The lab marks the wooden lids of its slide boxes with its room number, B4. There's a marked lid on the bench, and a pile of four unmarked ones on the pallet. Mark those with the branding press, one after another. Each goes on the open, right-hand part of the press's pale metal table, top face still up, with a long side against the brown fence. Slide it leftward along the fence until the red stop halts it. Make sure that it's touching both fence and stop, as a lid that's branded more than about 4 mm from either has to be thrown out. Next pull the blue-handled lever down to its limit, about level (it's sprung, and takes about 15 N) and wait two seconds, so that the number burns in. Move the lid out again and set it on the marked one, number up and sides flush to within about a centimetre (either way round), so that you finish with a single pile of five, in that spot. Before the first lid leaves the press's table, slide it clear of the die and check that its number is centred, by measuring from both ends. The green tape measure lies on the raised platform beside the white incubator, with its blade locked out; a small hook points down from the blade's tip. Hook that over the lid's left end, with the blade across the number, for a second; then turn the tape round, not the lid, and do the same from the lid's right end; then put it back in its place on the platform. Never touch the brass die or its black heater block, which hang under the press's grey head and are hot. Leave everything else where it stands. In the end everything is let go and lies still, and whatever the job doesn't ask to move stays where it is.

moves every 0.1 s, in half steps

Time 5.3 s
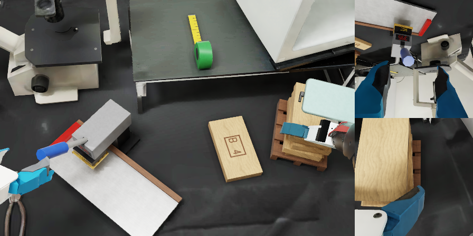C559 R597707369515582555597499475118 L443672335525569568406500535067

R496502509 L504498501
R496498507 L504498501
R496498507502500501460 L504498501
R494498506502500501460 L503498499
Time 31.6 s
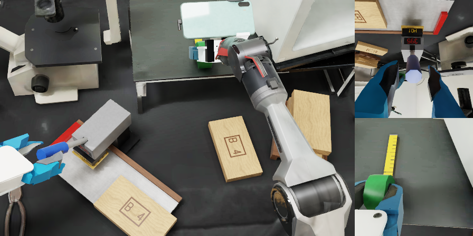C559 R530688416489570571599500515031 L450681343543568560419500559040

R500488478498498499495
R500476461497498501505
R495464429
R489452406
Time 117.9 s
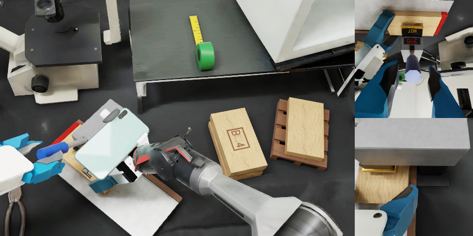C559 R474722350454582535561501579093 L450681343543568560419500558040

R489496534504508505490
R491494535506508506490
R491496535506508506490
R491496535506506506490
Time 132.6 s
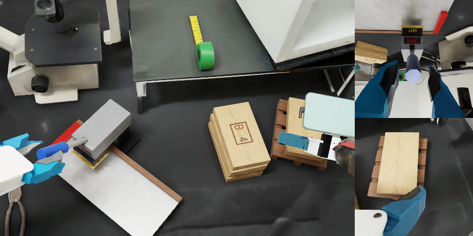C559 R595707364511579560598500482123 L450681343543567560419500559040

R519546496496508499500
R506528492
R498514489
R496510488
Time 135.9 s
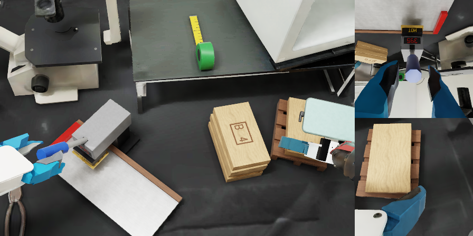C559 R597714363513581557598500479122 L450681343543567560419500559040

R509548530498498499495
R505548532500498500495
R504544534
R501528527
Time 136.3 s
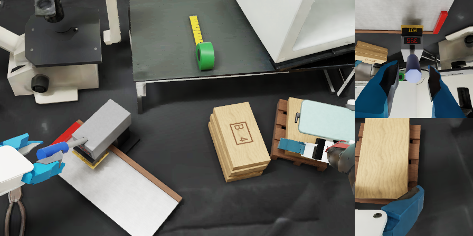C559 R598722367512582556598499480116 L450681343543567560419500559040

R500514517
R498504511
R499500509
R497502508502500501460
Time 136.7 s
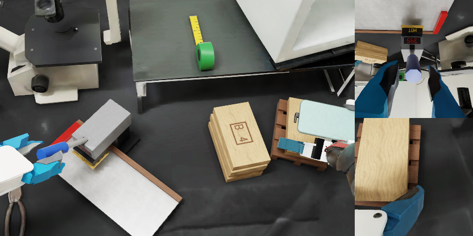C559 R598723368512582557598499480109 L450681343543567560419500559040

R497502508502498501460
R498502506502500501474
R500502507500500500479
R500502507500500500480
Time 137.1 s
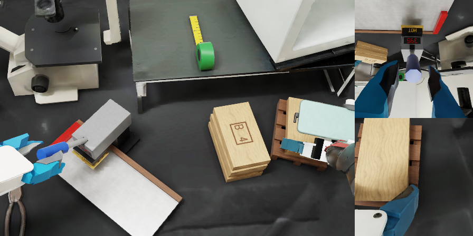C559 R598722368512581557598499481096 L450681343543567560419500559040

R500502507500500500480
R499486504
R499472502
R500460500502502501490
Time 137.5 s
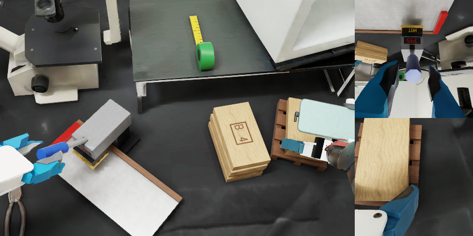C559 R598722367511582555598499481096 L450681343543567560419500559040

R500448500
R500434500508502498490
R501420506511502498490
R495406504514502497490
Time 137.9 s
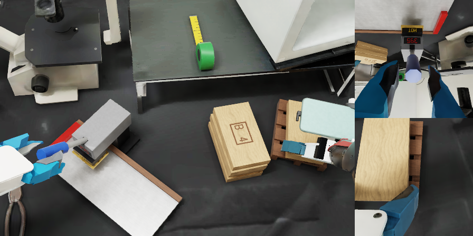C559 R596717363510584553598500480096 L450681343543567560419500559040

R487398501514500497490
R464394485512494496490
R443392473509486497490
R419402462509474497490
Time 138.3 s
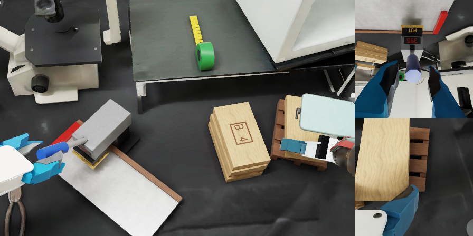C559 R590704357509583554599500485096 L450681343543567560419500559040

R404414457510466500490
R393430454510458500490
R382444454510454500490
R373462452509448501490
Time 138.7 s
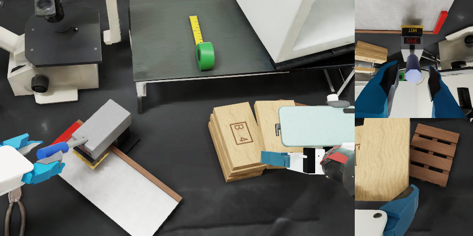C559 R573696348496583556600499508096 L450681343543567560419500559040

R368472452509446501490
R367480454508444503490
R368486456508444503490
R367492458508446503490
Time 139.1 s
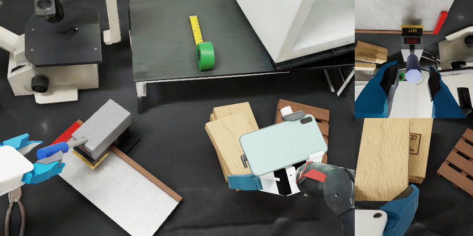C559 R553696338479584551592499539096 L450681343543567560419500559040

R366498460509446504490
R366506462508450506490
R366510470510452507490
R366516480512458508490
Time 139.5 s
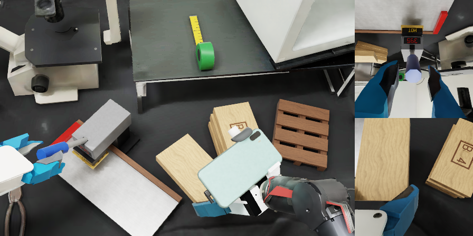C559 R533701328465584541576499565096 L450681343543567560419500559040

R366526484509462508490
R371538490509472508490
R376546494506480509490
R391548504508492510490
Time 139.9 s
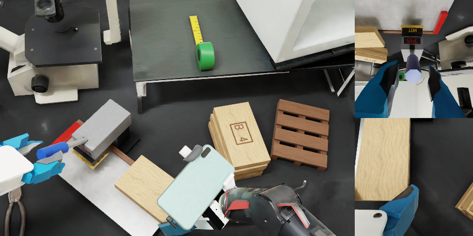C559 R514711322458584534562500578096 L450681343543567560419500559040

R409548516509500508490
R432538526509504508490
R447528532509504508490
R459520532509502508490
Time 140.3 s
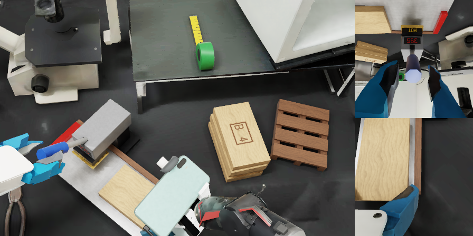C559 R506721323457584534562500578096 L450681343543567560419500559040

R463516533509502508490
R472506524507502507490
R482500517504502505490
R492498519
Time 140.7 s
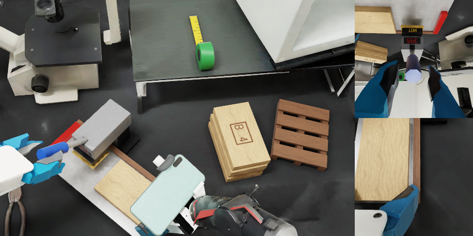C559 R503723325456582536562499578096 L450681343543567560419500559040

R496498527
R499498533502504504490
R505500539502506504490
R504500534502506504490
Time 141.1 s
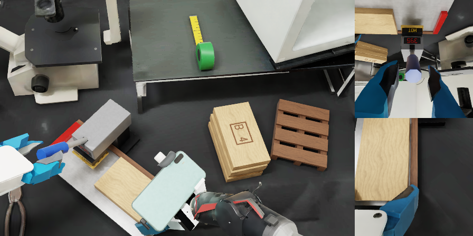C559 R503723327455582536563500578096 L450681343543567560419500559040

R502500526
R500500522
R501500520
R501500520
R501500520
R501500520
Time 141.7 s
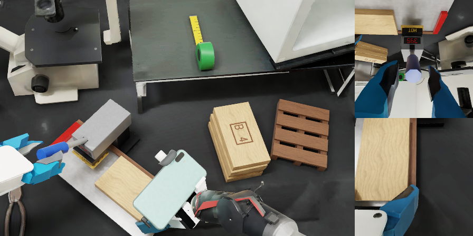C559 R503723328455582536562501578096 L450681343543567560419500559040

R501500520
R485498533502506501490
R467498548503506499490
R445496567504506501490
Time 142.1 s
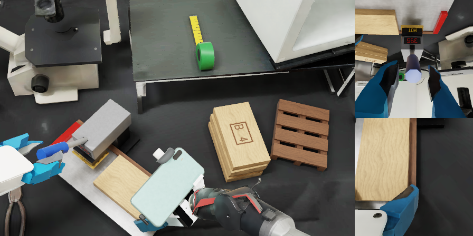C559 R501723329455582535562501578096 L450681343543567560419500559040

R428494577503506502490
R448494566505506503490
R448494566505506503490
R443494573505508503490
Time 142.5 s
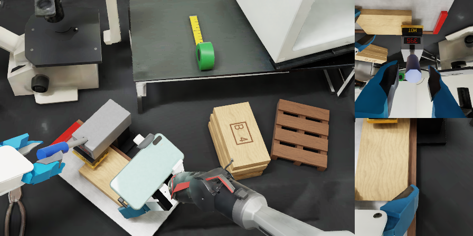C559 R491723337456583534562501578096 L450681343543567560419500559040

R450494570505506503490
R450492567507506504490
R450494563507508504490
R440492575507508504490
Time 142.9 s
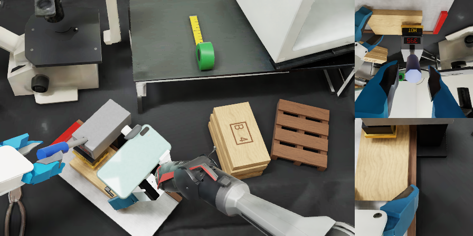C559 R485723342456583534562501578096 L450681343543567560419500559040

R445492567507508504490
R461494551507506504490
R474494545504506505490
R475494544504506505490
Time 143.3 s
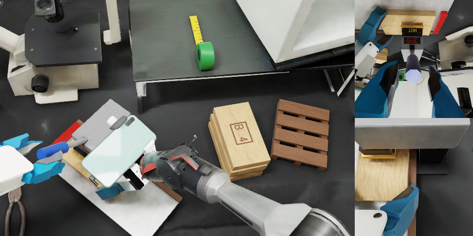C559 R479723346456583535562500578096 L450681343543567560419500559040

R476492546506506506490
R477494545505506503490
R480494537505506503490
R481494535505506503490
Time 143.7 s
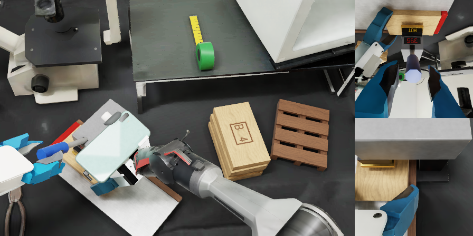C559 R476723349456583535562500578096 L450681343543567560419500559040

R482494534505506503490
R486494532504506505490
R488494533506506506490
R486494534507506507490
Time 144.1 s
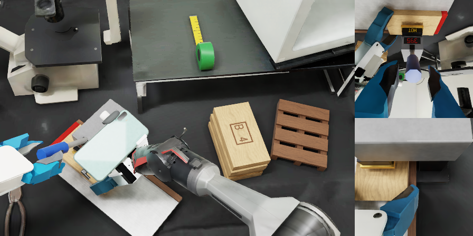C559 R475723349457583534563500578096 L450681343543567560419500559040

R486494534507506507490
R500500500500500500490
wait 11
L500500500500500500470
L500500500500500500470
L500500500500500500482
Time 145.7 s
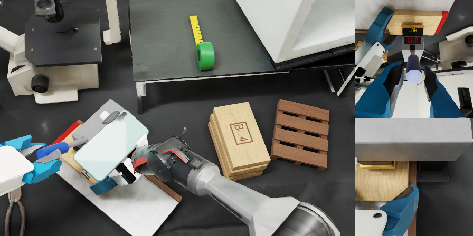C559 R475723349457583534563500578096 L451681343543567560419500559025

L499500502500500500486
L499500502500500500486
L499500502500500500486
L490518490495500504490
L480538479491498506490
L469562467486498510490
L462586453482500512490
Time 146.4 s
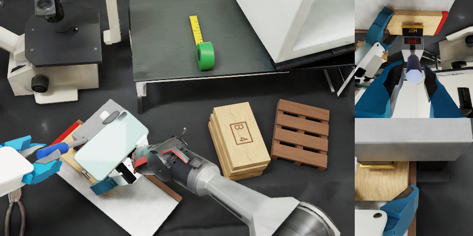C559 R475723349457583534563500578096 L450681342543567560419500559025

L454606443477502516490
L450624435472504517490
L448634434470506519490
L447640432468506519490
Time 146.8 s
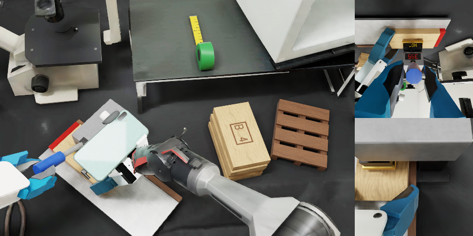C559 R475723349457583534563500578096 L446692337541572555421499561025

L451634440470506519490
L455626445473504515490
L457614449475500515490
L458606452477500513490
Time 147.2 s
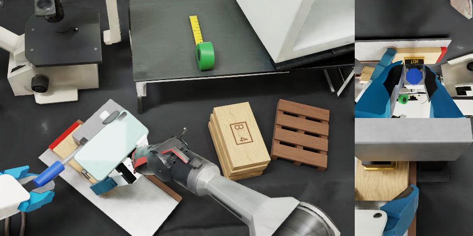C559 R475723349457583534563500578096 L444702334540576550422499563025

L458602452477498513490
L455608453477498516490
L453610451477498516490
L452614450476498518490
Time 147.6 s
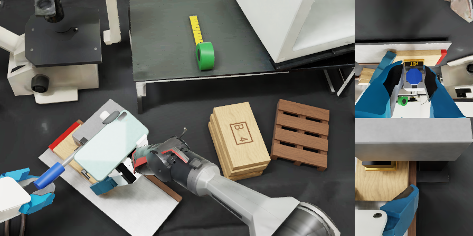C559 R475723349457583534563500578096 L444704334539577551422499563025

L453616449476500518490
L451618447473500518490
L451616447473500518490
L451614447474500516490
L451614447474500516490
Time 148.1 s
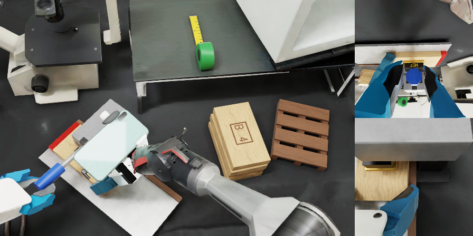C559 R475723349457583534563500578096 L444705334539576551422498562025

L451614447473500518490
L451614447473500518490
L451614447473498518490
L451614447473500518490
L451614447473500518490
L451614447473500518490
L451614447473500518490
L451614447473500518490
L451614447473500518490
L451614447473498518490
L451614447473498518490
L451614447473500518490
L451614447473500518490
L451614447473500518490
L451614447473500518490
L451614447473500518490
L451614447473500518490
L451614447473500518490
L451614447473500518490
L451614447473500518490
L451614447473498518490
L451614447473498518490
L451614447473500518490
L451614447473500518490
L451614447473500518490
L455590453477500516490
L459568458479500513490
L468534469483500510490
L477500477488500507490
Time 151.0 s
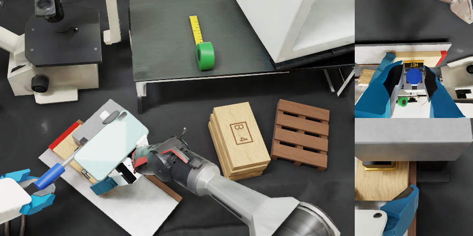C559 R475723349457583534563500578096 L444705334539577550422499563025

L487472487492496502490
L494448501497492498490
L505428513503490495490
L513414523508488491490
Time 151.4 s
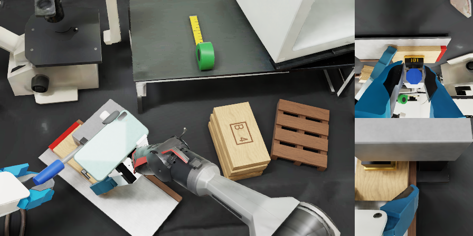C559 R475723349457583534563500578096 L445698334539577550422500562025

L521410533514488490490
L528406541516492487490
R513494487503500502490 L530410545517494485490
R526486472504502505490 L532412549517494485490
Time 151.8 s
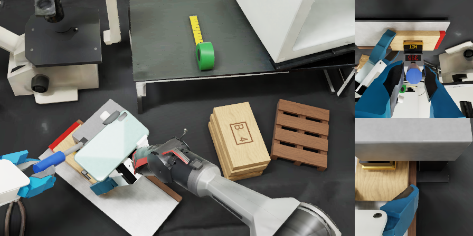C559 R476723349456583536563500578096 L447688338541574554420500560025

R554486449 L526432540515496488518
R576488431 L520452531511496491518
R586490423 L513470521507496493512
R587490421 L503486509
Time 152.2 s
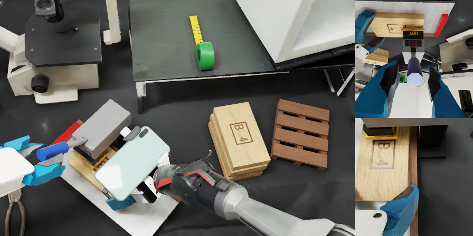C559 R488723339457582536564500577096 L450682342543569558419500559040

R589488422 L500490507
R589486422 L498490506
R598458438502502501490 L498490506
R604432454502504501490 L498490506
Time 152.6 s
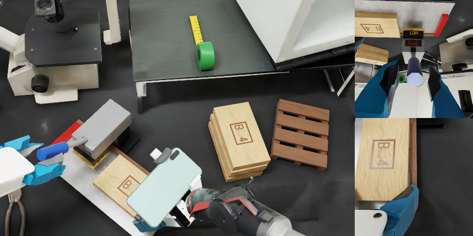C559 R504721327458583536564499577096 L451682342543569558419501559040

R613412490502520504490 L498490506
R616404521504534505490 L498490506
R615410544504546505490 L498490506
R614416556503554502490 L498490506
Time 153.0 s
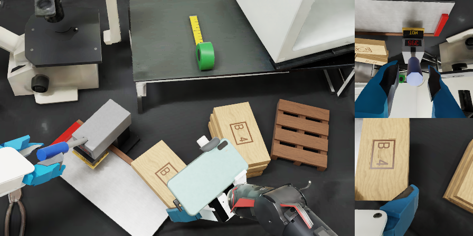C559 R524709331466583544579500562096 L450682342543569559419500559040

R613422569503558502490 L498492506
R611426578505558503490 L499494504
R610438584505552503490 L501496503
R606450586505546503490
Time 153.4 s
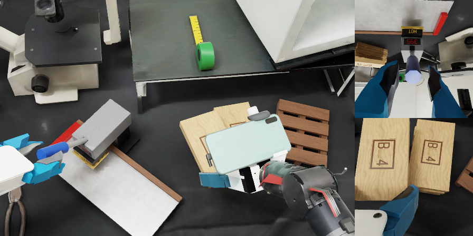C559 R543700344482583553594500533096 L450681343543568559419500558040

R589478575504530501490
R574496562503518499490
R546508543503506499490
R521508533506500502490
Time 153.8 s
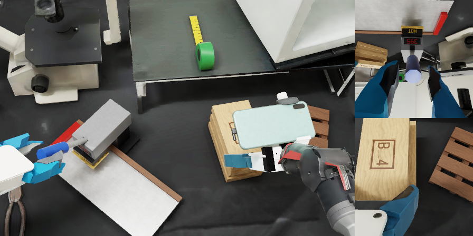C559 R557703353490584553598499521096 L450681343543568559419500558040

R505504525508498503490
R500506517508498503490
R499510509506498502490
R498512506505498503490
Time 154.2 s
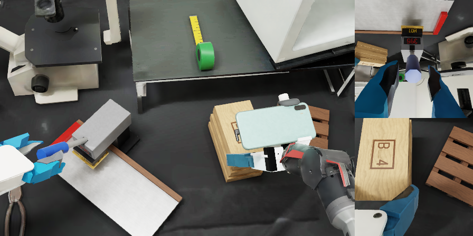C559 R558707355489584554598499521096 L450681343543568559419500558040

R498510506505498503490
R499514504
R499510502
R497508498
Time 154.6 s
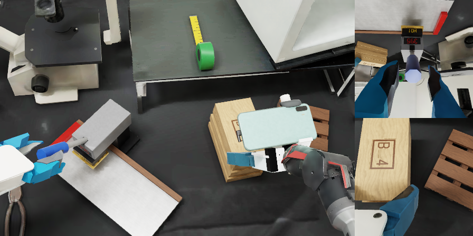C559 R559708356488582556598500521096 L450681343543568559419500558040

R496508495
R496508495
R496508495
R496508495
R496508495
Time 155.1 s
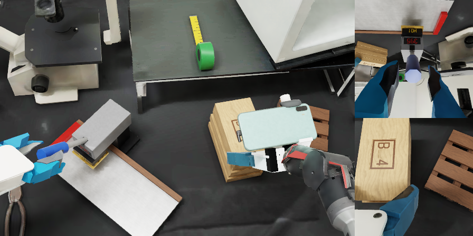C559 R559708356488582556598500521096 L450681343543568559419500558040

R497508493
R497508493500500500529
R497508493500500500529
R496508492497498501520
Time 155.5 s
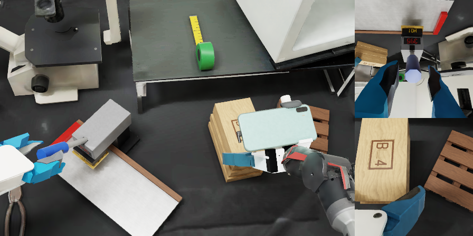C559 R559709357489581557598499521122 L450681343543568559419500558040

R492504490
R493502488
R492500490
R492500490
R495478479 L488484485500488500500
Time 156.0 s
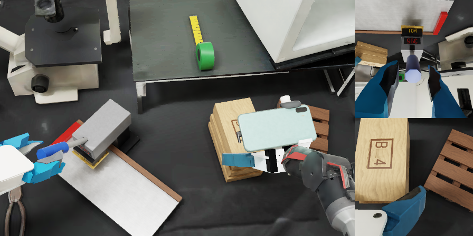C559 R559709357489582557598499521123 L450681343543568560418500558040

R499458470 L477470473501478498500
R489434449503494502500 L466458460500468500500
R481416432509490504500 L459458450499462502500
R449422415518482505500 L454462450497460501500
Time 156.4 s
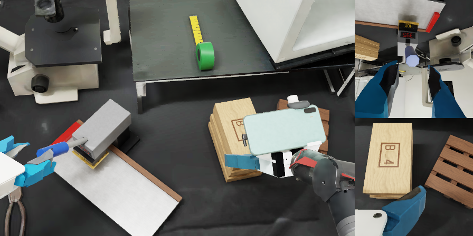C559 R559699351487578561597499523123 L446672338532567567410500543040

R419438402523474508500 L459464450497462501500
R411466411519474508500 L473482465497476501500
R418482428513478506500 L483494479496488502500
R449490458507488504500 L492500487
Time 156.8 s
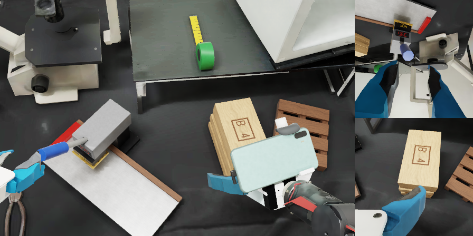C559 R546693340476571566594500534123 L442669334524567570405502531040

R479494478503496502500 L494502491
R493496488 L496502492
R495496489 L496502492
R495496489 L496502492
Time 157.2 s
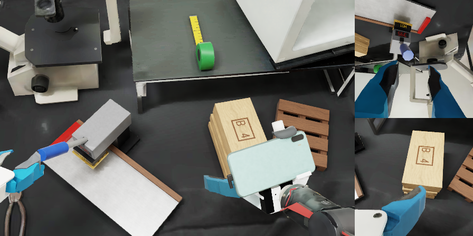C559 R545693339476570567594500534123 L442668334524567570405502530040

R496496488 L496504492
R496496488 L496504492
R496496488 L496502492
R498498489 L496504492
R498498489 L496504492
R496498488 L496504492
R496498488 L496502492
R496498488 L496504492
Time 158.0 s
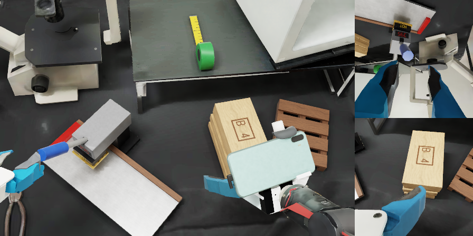C559 R545693339476570567594500534123 L442669334523568570405502530040

R496496488 L496502492
R497496491 L497500493
R497496491 L497500493
R495496489 L497500493
R497496491 L496500495
R498496489 L496500495
R495496489 L496500495
R497496491 L496500495
R498496489 L496500495
R495496489 L496500495
R497496491 L498500496
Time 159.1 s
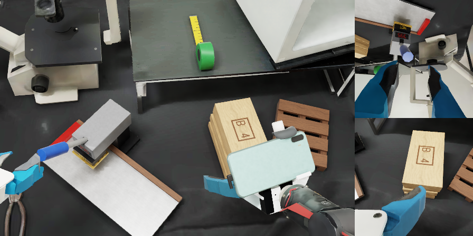C559 R545693339476570567594500534123 L442669333523568569405501530040

R498496489
R495496489
R498496489
R498496489
